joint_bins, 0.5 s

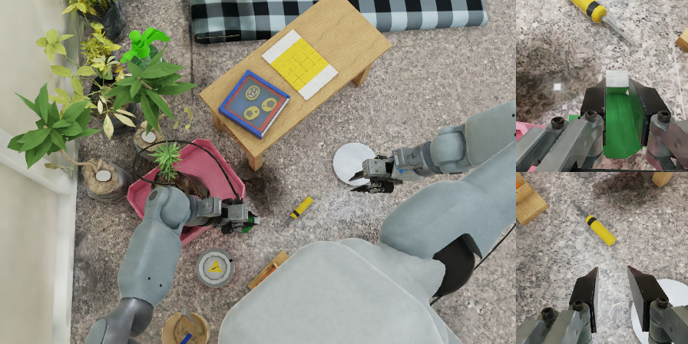R joints -33 -8 -74 108 37 19 -7, 160 -355 181, 33 47 -82, 82 -57 -1, 26. L joints 29 -77 42 -59 9 -10 65, 270 -118 60, -42 -52 -74, -77 63 0, 18. Camera 96 18 1436, 19 -16 -97, -65 -76 0

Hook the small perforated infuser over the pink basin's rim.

128 128 128 128 128 128 128 65 127 134 126 112 125 140 132 13
